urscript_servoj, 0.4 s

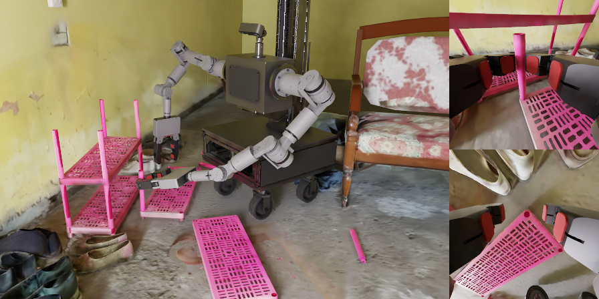R joints -64 -6 24 -104 81 48 97, 222 -658 96, 5 -5 -100, -99 -11 -4, 106. L joints 47 102 9 -28 -46 -24 -12, 577 -194 213, 48 -84 -26, -87 -48 -7, 2. Camera 1239 1547 1042, -52 -78 -34, -83 56 0
servoj([-1.1178, -0.1025, 0.4270, -1.8066, 1.4154, 0.8374, 1.6914]) # right
rq_move(0) # right
servoj([0.8267, 1.7777, 0.1651, -0.4803, -0.7977, -0.4201, -0.2025]) # left
rq_move(249) # left

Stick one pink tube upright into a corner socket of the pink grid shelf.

servoj([0.8300, 1.7968, 0.1988, -0.4279, -0.8032, -0.4574, -0.2291]) # left
rq_move(255) # left
